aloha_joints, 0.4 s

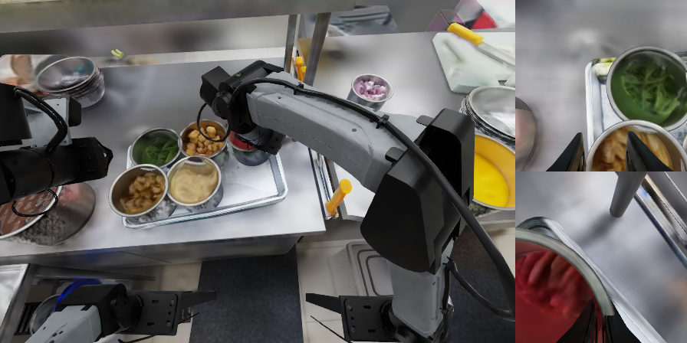R joints 45 126 112 -69 28 72, 378 -17 114, 41 -26 -88, -49 -87 3, 8. L joints 4 54 54 -49 -5 -6, 267 314 208, 64 13 -76, 21 -98 0, 32. Camera 56 0 551, 47 2 -88, 2 -100 -1
[0.068, 0.950, 0.939, -0.853, -0.093, -0.105, 0.32, 0.777, 2.193, 1.954, -1.208, 0.487, 1.250, 0.08]

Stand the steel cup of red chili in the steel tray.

[0.068, 0.950, 0.940, -0.853, -0.093, -0.105, 0.33, 0.753, 2.230, 1.960, -1.143, 0.460, 1.200, 0.00]
